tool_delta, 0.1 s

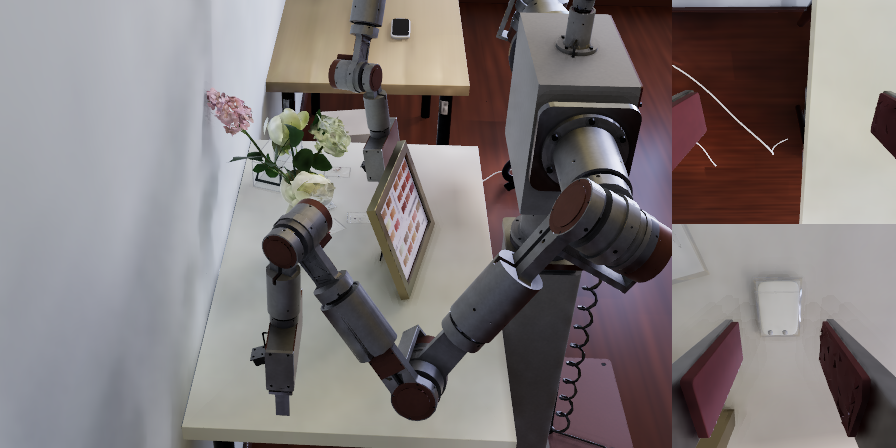R 123 1247 1825, 15 99 -4, 27 0 96, 39. L -84 1140 1089, -2 100 1, 6 -1 100, 84. Camera 1289, 0 59 81, 100 0 0

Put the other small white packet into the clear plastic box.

R501499510500500502498 L500500500500500500500
